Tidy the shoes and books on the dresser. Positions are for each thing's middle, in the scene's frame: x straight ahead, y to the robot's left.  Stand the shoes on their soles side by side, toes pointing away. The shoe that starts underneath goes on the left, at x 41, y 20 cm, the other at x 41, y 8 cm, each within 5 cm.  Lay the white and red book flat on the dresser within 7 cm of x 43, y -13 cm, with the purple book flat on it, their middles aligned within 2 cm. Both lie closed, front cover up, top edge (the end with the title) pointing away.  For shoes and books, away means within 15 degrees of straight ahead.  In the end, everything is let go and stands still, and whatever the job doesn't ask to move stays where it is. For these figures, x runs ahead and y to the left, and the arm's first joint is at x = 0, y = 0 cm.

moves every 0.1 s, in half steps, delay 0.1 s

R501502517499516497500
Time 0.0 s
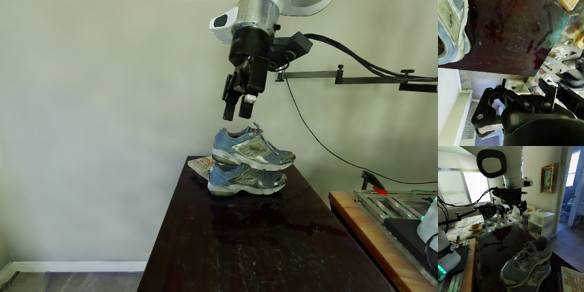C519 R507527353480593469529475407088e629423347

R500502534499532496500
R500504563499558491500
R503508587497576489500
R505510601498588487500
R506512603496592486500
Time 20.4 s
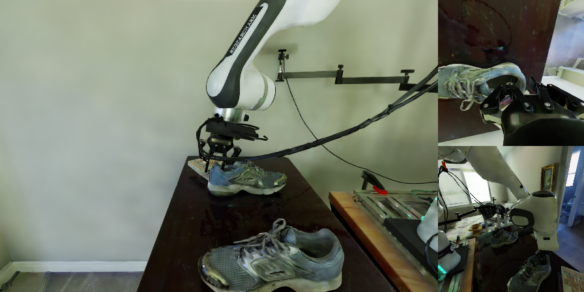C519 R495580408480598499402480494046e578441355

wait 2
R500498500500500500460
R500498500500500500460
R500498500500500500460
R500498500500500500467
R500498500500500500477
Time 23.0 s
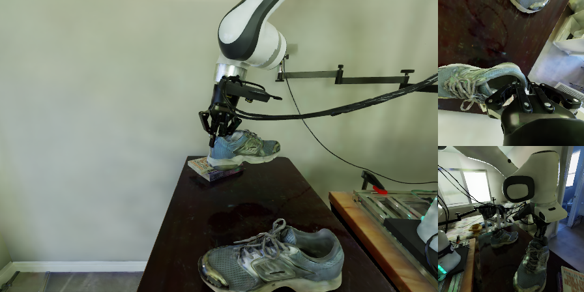C519 R498553398481598490415478452019e597429351

R585450368501390498490
R590472355503390499490
R594486348503392499490
R595492346503392497490
R596492348503392499490
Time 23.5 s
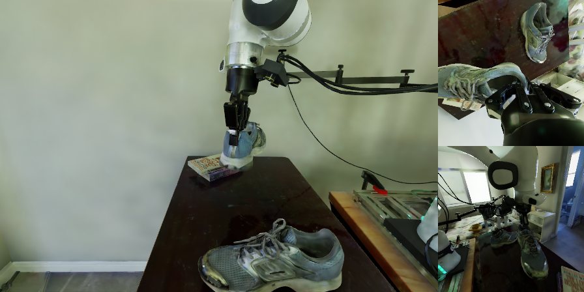C519 R511545371492597479466478409019e615424347

R595492352504392499490
R594490356504392501490
R591490357504394501490
R590488359504394501490
R587488362504394501490
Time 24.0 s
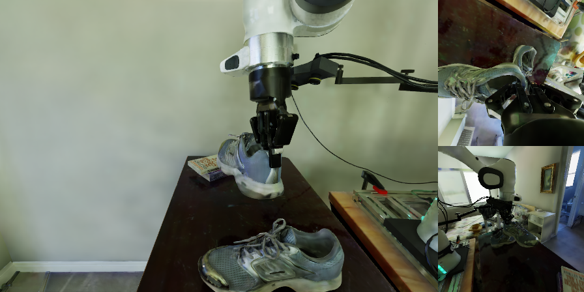C519 R528545340507597478533477408019e627423344

R585488364504394501490
R582488365504394501490
R580494366506394502490
R576500369505394504490
R567534385505406504490
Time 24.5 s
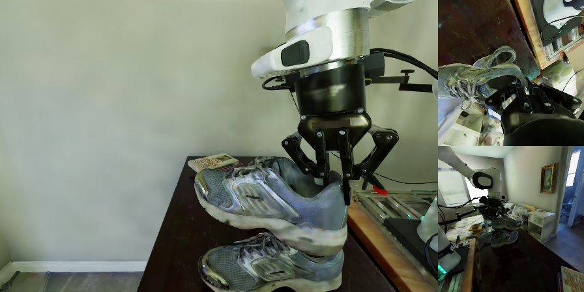C519 R544544311519597487584478451019e633423343

R555564402504418501490
R532596435504442501490
R511620459504462501490
R494622481504478501490
R486614491502488501490
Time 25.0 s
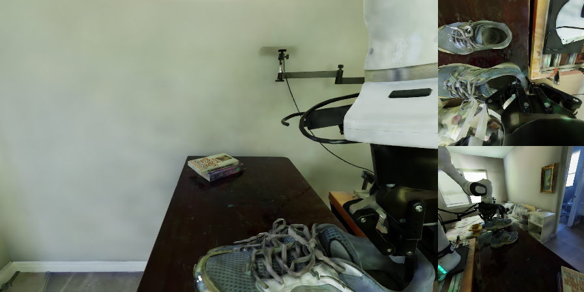C519 R556557294521598497597479490019e628423340

R483598494502494501490
R481586494
R482566492
R484552491
R485542489
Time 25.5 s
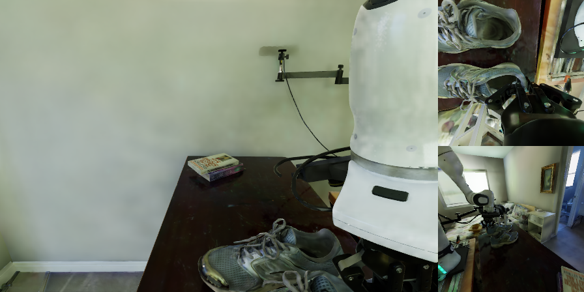C519 R556574295522598499597478494019e614424333

R485534489
R485524487
R485514487
R485508487
R485504487
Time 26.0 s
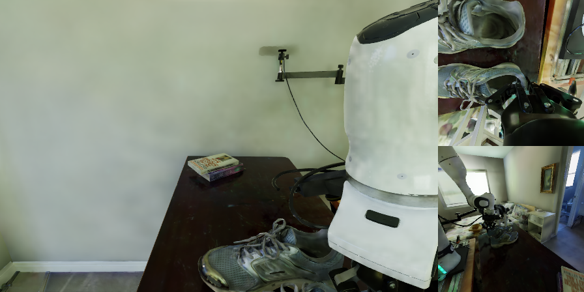C519 R556578295522598500597478494019e609425330

R485504487
R485504487
R487504489
R490504492
R493504496
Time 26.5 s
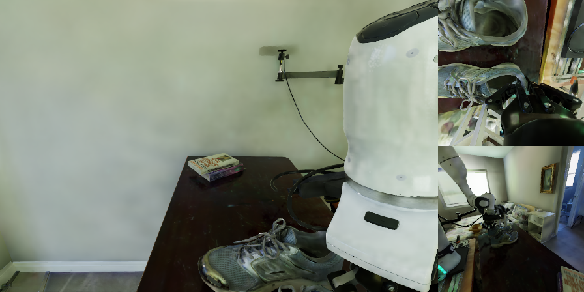C519 R554579293521598499598479494019e609425330

hold
hold
hold
hold
hold
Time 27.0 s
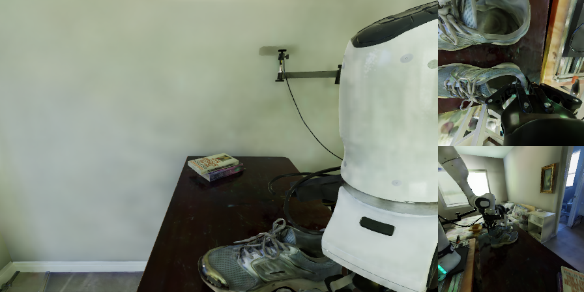C519 R554579293521598499598479494019e607426329

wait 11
R502498501500500500528
R502498501500500500528
R502498501500500500528
R504500501500500500519
R506502502501500498509
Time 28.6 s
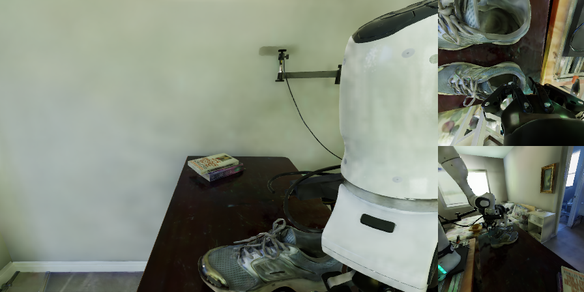C519 R553579293520598499598480494042e608426329

R507504504
R507504504
R505502504
hold
hold
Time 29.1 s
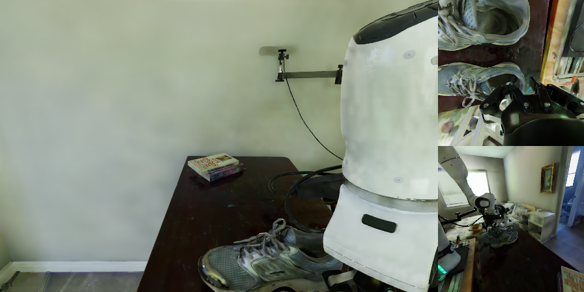C519 R554579293521598499598479494046e608425330

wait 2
R497486501
R494472500
R487442502500502500500
R480418504500504500500
R467396525501532504500
R459384550502560507500
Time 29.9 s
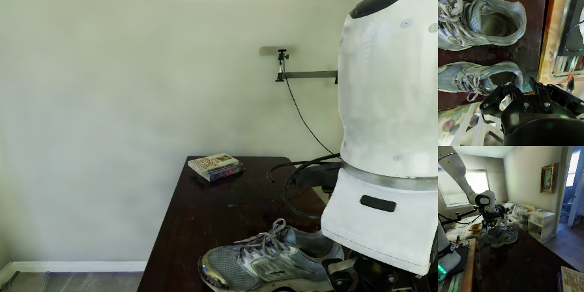C519 R553573293522598498597478492046e613424332

R451398593504584508500
R448416628506596508500
R450452660506594506500
R456482679509588505500
R459502689511582504500
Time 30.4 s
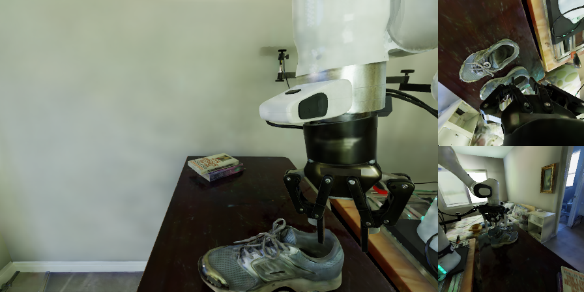C519 R542557311514598488582482446046e626423341

R457510688511578504500
R451514688513576504500
R447514687513576504500
R442518689516576503500
R437520692515576501500
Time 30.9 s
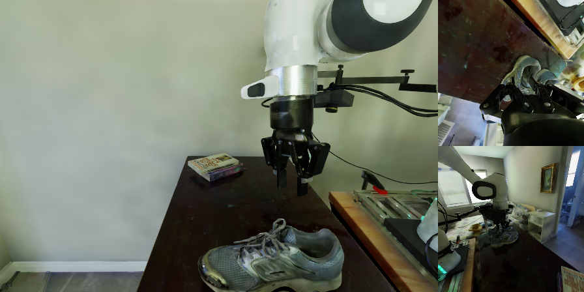C519 R535557344505599485547484413046e627423344

R434522695515576499500
R431524696516576497500
R431526698516576495500
R431528698515576494500
R429528698513576494500
